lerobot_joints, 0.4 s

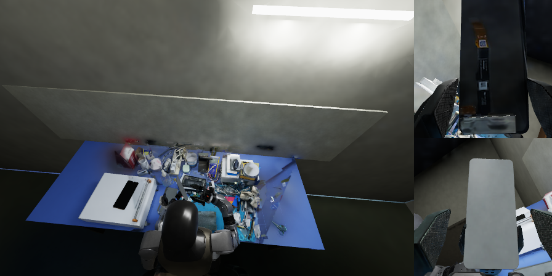R joints -15 -18 1 -17 62 37 56, 227 -4 220, 14 89 44, 88 9 -47, 82. L joints 6 12 -9 -16 -63 4 -59, 216 45 198, 44 -61 66, -87 -10 49, 69. Camera -77 -67 1024, 64 -1 -77, 0 -100 2
{"right_j1.pos": -15.3, "right_j2.pos": -17.9, "right_j3.pos": 1.3, "right_j4.pos": -16.7, "right_j5.pos": 62.2, "right_j6.pos": 37.3, "right_j7.pos": 55.7, "right_grip.pos": 99, "left_j1.pos": 6.3, "left_j2.pos": 12.3, "left_j3.pos": -9.2, "left_j4.pos": -16.3, "left_j5.pos": -62.6, "left_j6.pos": 3.8, "left_j7.pos": -59.2, "left_grip.pos": 84}

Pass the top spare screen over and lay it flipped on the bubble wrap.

{"right_j1.pos": -15.3, "right_j2.pos": -17.9, "right_j3.pos": 1.3, "right_j4.pos": -16.7, "right_j5.pos": 62.2, "right_j6.pos": 37.3, "right_j7.pos": 55.7, "right_grip.pos": 100, "left_j1.pos": 6.2, "left_j2.pos": 12.8, "left_j3.pos": -9.0, "left_j4.pos": -17.1, "left_j5.pos": -62.3, "left_j6.pos": 4.0, "left_j7.pos": -59.2, "left_grip.pos": 70}
